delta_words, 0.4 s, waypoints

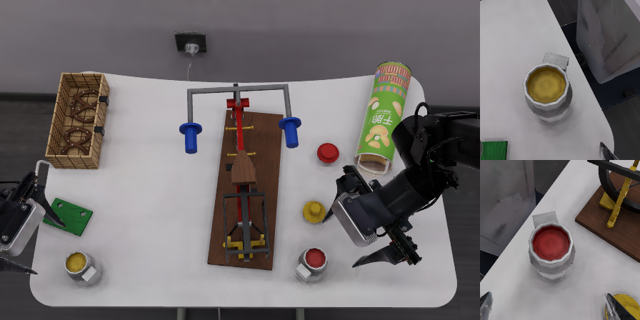R 164 779 224, -61 71 -35, -49 0 87, 79. L -305 779 213, 64 72 -28, -39 0 -92, 79. Camera 866, 0 91 42, 100 0 0

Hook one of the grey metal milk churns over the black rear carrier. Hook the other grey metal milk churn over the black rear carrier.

R left 47 down 52 near 26 tipaway 0 open 1 L right 51 down 52 near 22 tipright 1 open 1
